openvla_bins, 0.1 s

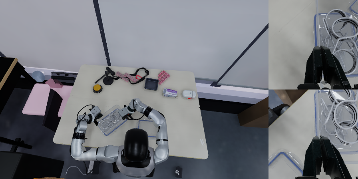R -76 206 1061, -50 73 47, -62 -68 39, 2. L -232 182 1072, 56 -3 83, 62 68 -39, 2. Camera 1175, 1 -49 -87

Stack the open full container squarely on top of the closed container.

128 129 130 128 128 128 0 128 129 130 128 128 128 0
